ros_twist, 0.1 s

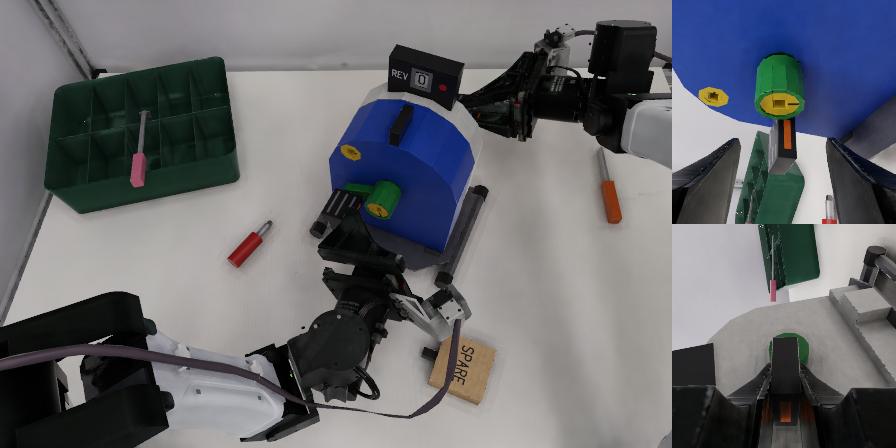R 487 -123 174, 38 89 -26, -10 -24 -97, 16. L 298 11 155, 94 -34 -4, -16 -33 -93, 60. Camera -3 6 703, 50 7 -86, 4 -100 -5

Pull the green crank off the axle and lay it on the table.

right_twist: {linear: {x: 0.000, y: 0.000, z: 0.000}, angular: {x: 0.00, y: 0.00, z: 0.00}}
right_gripper: {position: 0.004}
left_twist: {linear: {x: 0.017, y: -0.011, z: 0.002}, angular: {x: 0.00, y: 0.00, z: 0.00}}
left_gripper: {position: 0.060}
